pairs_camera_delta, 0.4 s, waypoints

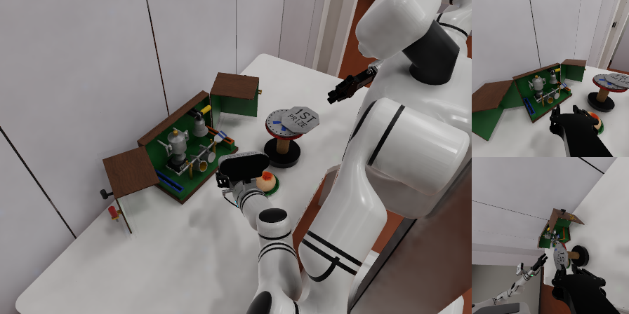R 278 -173 1038, -86 50 -3, 19 37 91, 23. L -14 37 911, -25 -28 93, 97 -15 21, 41. Camera 849, 0 -66 -76

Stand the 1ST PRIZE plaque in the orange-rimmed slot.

R: position x=-27 y=+57 z=-4 rotation rx=-17.1 ry=-0.2 rz=+19.9 grip=-1 | L: position x=+0 y=+0 z=+0 rotation rx=+0.0 ry=+0.0 rz=+0.0 grip=-1
